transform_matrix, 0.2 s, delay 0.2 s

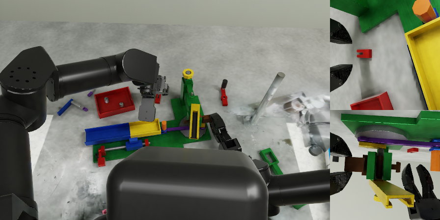R 498 -132 71, 95 31 -3, 1 7 100, 26. L 619 73 70, 50 -5 -87, 10 100 0, 39. Camera -20 18 833, 59 2 -81, 4 -100 0
right matrix: -0.308 0.009 0.951 0.498 0.949 0.068 0.307 -0.132 -0.062 0.998 -0.030 0.071; gripper: 0.026
left matrix: -0.861 0.096 0.499 0.619 0.082 0.995 -0.050 0.073 -0.502 -0.002 -0.865 0.070; gripper: 0.039

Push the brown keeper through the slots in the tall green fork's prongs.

right matrix: -0.299 0.002 0.954 0.498 0.952 0.070 0.298 -0.136 -0.066 0.998 -0.023 0.070; gripper: 0.014
left matrix: -0.861 0.096 0.499 0.619 0.082 0.995 -0.050 0.073 -0.501 -0.002 -0.865 0.070; gripper: 0.037
